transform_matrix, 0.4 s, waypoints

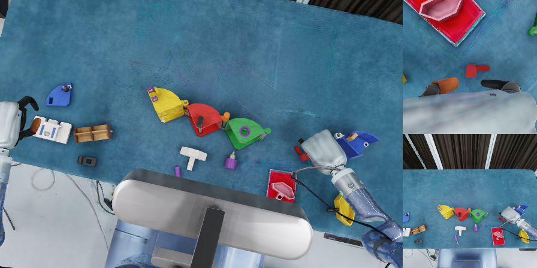R 416 -279 73, 1 1 -100, 69 73 1, 33, tips 2 99 115, -8 128 135, -13 79 74, -29 85 66, -47 88 59. L 332 440 225, 46 -38 -80, 89 23 40, 17, tips -3 104 109, 14 123 133, 23 76 91, 36 81 76, 55 87 71. Camera 216 -5 1103, 18 4 -98, 23 -97 0
right matrix: -0.727 0.686 0.007 0.416 0.686 0.727 0.006 -0.279 -0.001 0.009 -1.000 0.073; gripper: 0.033; thumb: 0.002 0.099 0.115; index: -0.008 0.128 0.135; middle: -0.013 0.079 0.074; ring: -0.029 0.085 0.066; little: -0.047 0.088 0.059
left matrix: -0.034 0.889 0.457 0.332 0.895 0.231 -0.382 0.440 -0.446 0.396 -0.803 0.225; gripper: 0.017; thumb: -0.003 0.104 0.109; index: 0.014 0.123 0.133; middle: 0.023 0.076 0.091; ring: 0.036 0.081 0.076; little: 0.055 0.087 0.071

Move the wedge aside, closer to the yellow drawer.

right matrix: -0.727 0.687 0.008 0.417 0.687 0.727 0.005 -0.277 -0.002 0.009 -1.000 0.030
left matrix: -0.033 0.888 0.458 0.332 0.894 0.231 -0.383 0.440 -0.446 0.397 -0.802 0.224; gripper: 0.024; thumb: -0.003 0.104 0.108; index: 0.014 0.122 0.133
